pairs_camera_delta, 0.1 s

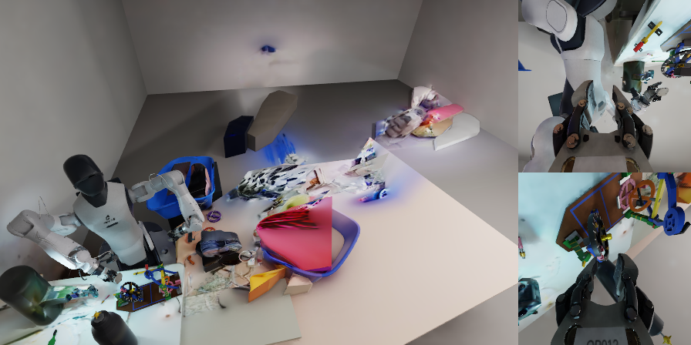R -812 627 1497, 64 64 42, 77 -49 -41, 31. L -607 447 1758, -81 51 28, 15 64 -75, 28. Camera 1658, 0 -78 -62

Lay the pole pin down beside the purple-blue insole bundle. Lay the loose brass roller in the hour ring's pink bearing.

R: position x=-7 y=-13 z=+26 rotation rx=-1.6 ry=+3.0 rz=+3.6 grip=+1 | L: position x=+4 y=+10 z=-2 rotation rx=-7.7 ry=+15.3 rz=+4.1 grip=+1
